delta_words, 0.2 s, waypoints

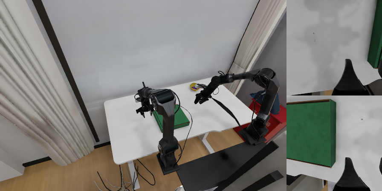R 416 812 778, -36 93 -2, 89 36 28, 44. L 24 817 662, 11 99 3, 95 -11 29, 44. Camera 961, 0 69 73, 100 1 0

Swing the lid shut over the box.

R right 26 up 13 near 1 tipnear 1 tipright 2 open 1 L left 17 up 17 near 16 tipnear 2 open 1
